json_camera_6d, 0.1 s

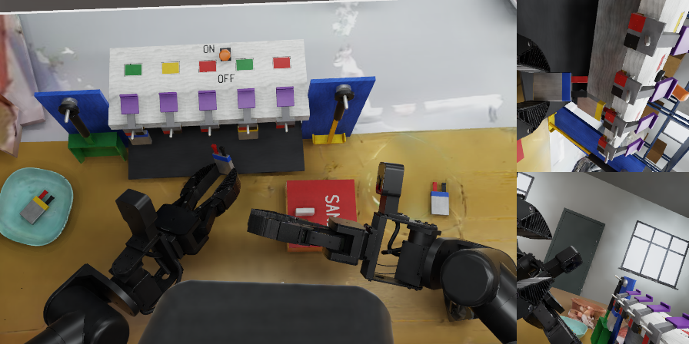R -3 72 857, -98 -21 -3, -2 -7 100, 45. L -60 5 1016, 53 -67 52, 81 22 -54, 33. Camera 1104, 0 -27 -96
{"right": {"position": [-0.003, 0.072, 0.857], "rotation": [0.213, -0.975, -0.063, -0.016, -0.068, 0.998], "gripper": 0.045}, "left": {"position": [-0.060, 0.005, 1.016], "rotation": [-0.245, -0.703, -0.668, 0.814, 0.224, -0.535], "gripper": 0.033}}

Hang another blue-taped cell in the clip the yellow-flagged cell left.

{"right": {"position": [-0.004, 0.072, 0.857], "rotation": [0.213, -0.975, -0.063, -0.014, -0.068, 0.998], "gripper": 0.046}, "left": {"position": [-0.063, 0.004, 1.019], "rotation": [-0.235, -0.696, -0.679, 0.825, 0.226, -0.518], "gripper": 0.000}}
